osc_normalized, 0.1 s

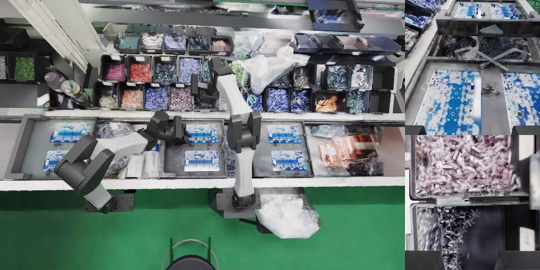R 499 -163 148, 16 33 -93, 99 -2 16, 14. L 280 -56 134, 4 -90 -43, -100 -5 1, 25. Camera 36 -67 956, 31 -6 -95, -1 -100 6

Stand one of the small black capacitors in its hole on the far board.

[0.000, 0.002, 0.005, 0.000, -0.001, 0.005, 0.61, 0.000, 0.000, 0.000, 0.000, 0.000, 0.000, 0.34]
